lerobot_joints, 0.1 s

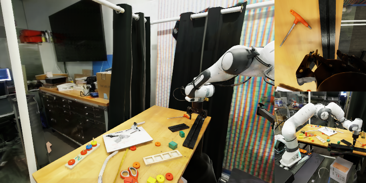R joints -49 51 6 -81 -7 132 -138, 524 -509 52, 2 -2 -100, -99 -13 -1, 78. Camera 118 473 539, 72 -65 -24, -68 -73 -3
{"j1.pos": -48.9, "j2.pos": 50.8, "j3.pos": 6.2, "j4.pos": -80.9, "j5.pos": -7.0, "j6.pos": 132.3, "j7.pos": -138.2, "grip.pos": 93}

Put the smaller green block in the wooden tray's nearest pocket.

{"j1.pos": -46.3, "j2.pos": 41.4, "j3.pos": 5.6, "j4.pos": -92.9, "j5.pos": -5.0, "j6.pos": 133.5, "j7.pos": -126.3, "grip.pos": 93}
